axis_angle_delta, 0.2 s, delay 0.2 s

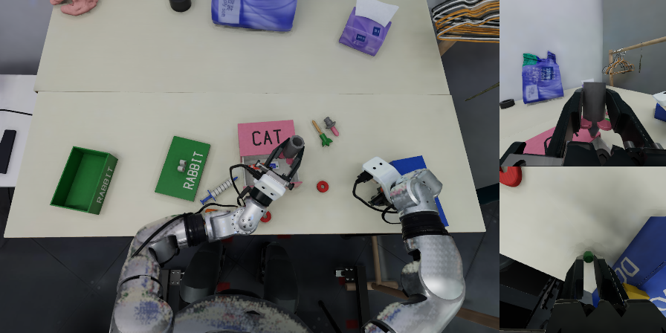R 317 -280 24, 1 0 -100, 70 -71 0, 14. L 355 -35 166, 88 -38 28, -37 -92 -9, 30. Camera 146 34 691, 27 2 -96, 19 -98 3

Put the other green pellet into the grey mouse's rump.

right position: 0.6 3.0 5.7; rotation: 0.81 -0.45 0.37 5.3; gripper: 0.0
left position: 0.0 0.0 0.0; rotation: -0.85 0.12 -0.51 0.1; gripper: 0.0
